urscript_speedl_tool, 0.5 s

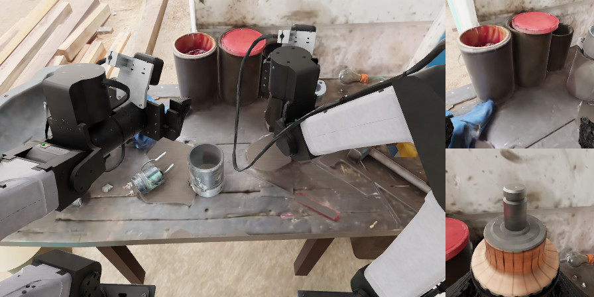R 140 354 525, 25 6 97, 97 -3 -24, 45. L -111 359 414, 42 29 86, 89 3 -45, 93. Camera 567, -1 78 63, 100 1 0

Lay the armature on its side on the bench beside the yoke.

speedl(in_tool([0.000, -0.004, 0.000, 0.03, -0.07, -0.06]), a=5) # right
rq_move(255) # right
speedl(in_tool([0.000, 0.000, 0.000, 0.00, 0.00, 0.00]), a=5) # left
rq_move(2) # left
